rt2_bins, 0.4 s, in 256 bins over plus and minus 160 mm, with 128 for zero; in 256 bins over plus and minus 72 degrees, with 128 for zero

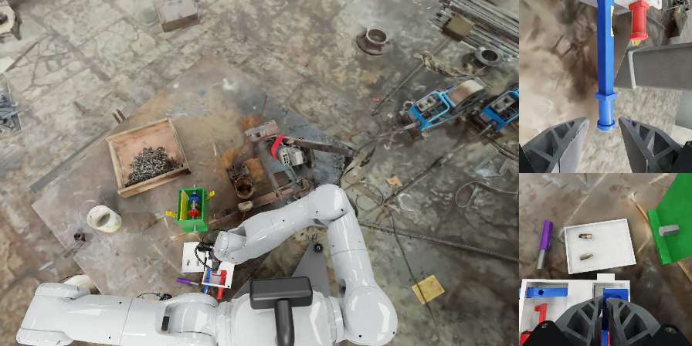R 218 213 120, 8 41 -91, 98 -20 0, 5. L -6 298 62, -9 -70 -71, -18 -69 70, 27. Camera 51 39 1213, 41 -2 -91, -5 -100 -1

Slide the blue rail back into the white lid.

0 127 130 122 128 128 129 255 127 125 125 128 128 128 165
